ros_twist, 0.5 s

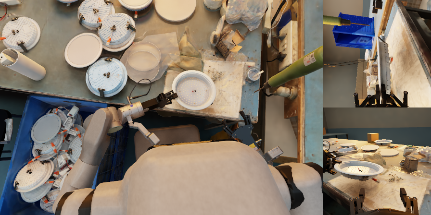R 174 -240 88, 94 34 0, 34 -94 0, 70. L 290 -30 83, 25 -96 -13, -19 8 -98, 3. Camera 127 42 778, 18 -2 -98, -12 -99 0

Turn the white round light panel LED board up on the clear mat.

right_twist: {linear: {x: 0.000, y: 0.000, z: 0.000}, angular: {x: 0.00, y: 0.00, z: 0.00}}
right_gripper: {position: 0.070}
left_twist: {linear: {x: 0.001, y: -0.007, z: -0.051}, angular: {x: 0.11, y: -0.28, z: -0.06}}
left_gripper: {position: 0.000}
